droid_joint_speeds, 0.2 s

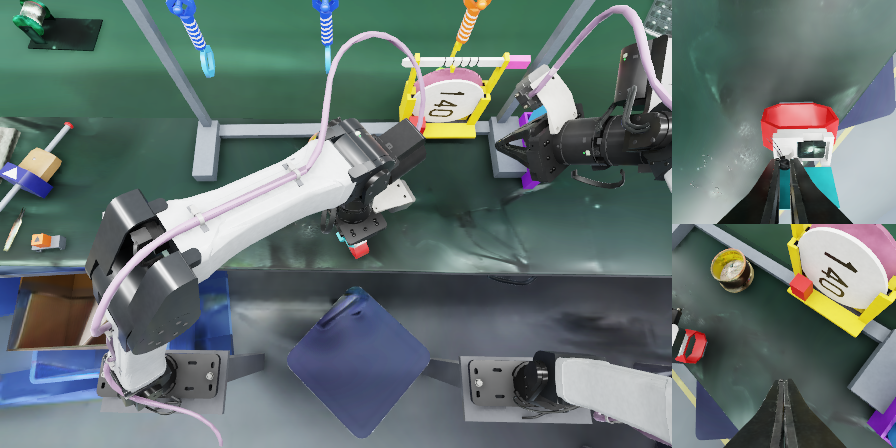R joints -3 85 71 -51 -33 -33, 343 -235 204, 38 53 -76, 65 -74 -19, 0. L joints -52 122 101 -69 0 11, 253 -11 89, 0 -1 -100, -89 -46 1, 6. Camera 55 3 715, 30 2 -95, 2 -100 -2

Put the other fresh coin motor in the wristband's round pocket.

[0.00, 0.00, 0.00, 0.00, 0.00, 0.00, 1.00, -0.01, 0.02, -0.03, 0.04, 0.00, -0.01, 0.98]
